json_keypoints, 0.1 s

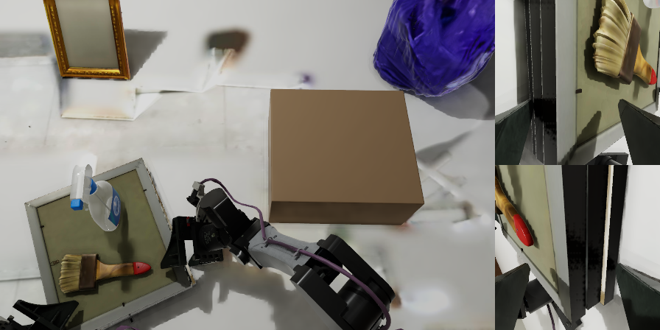R 209 157 48, -1 82 -58, 23 -56 -80, 87. L 97 399 53, 83 -22 -51, 29 -61 73, 87. Camera 3 0 963, 44 0 -90, 0 -100 0
{"right": {"points": [210.6, 59.4, 117.3, 196.8, 187.4, 90.8, 221.3, 127.6, 5.5]}, "left": {"points": [-3.1, 424.5, 113.8, 112.4, 365.6, 92.0, 81.5, 431.4, 13.4]}}

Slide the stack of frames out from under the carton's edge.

{"right": {"points": [207.0, 73.1, 140.9, 184.3, 201.1, 121.5, 209.0, 147.2, 32.4]}, "left": {"points": [8.3, 412.1, 128.1, 124.4, 351.8, 115.9, 90.3, 399.1, 26.2]}}
